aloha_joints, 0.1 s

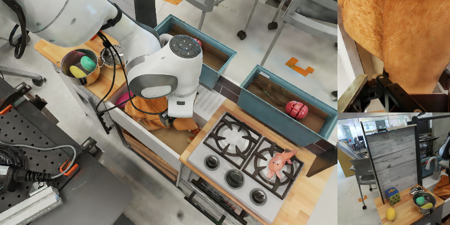R joints 2 67 -20 -87 35 148 60, 614 -195 8, -2 0 -100, 99 -12 -2, 67. Camera 323 -401 766, 34 29 -90, 65 -76 0
[0.037, 1.170, -0.355, -1.522, 0.616, 2.588, 1.047, 0.77]

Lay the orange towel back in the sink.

[0.028, 1.158, -0.332, -1.549, 0.637, 2.626, 1.013, 1.00]
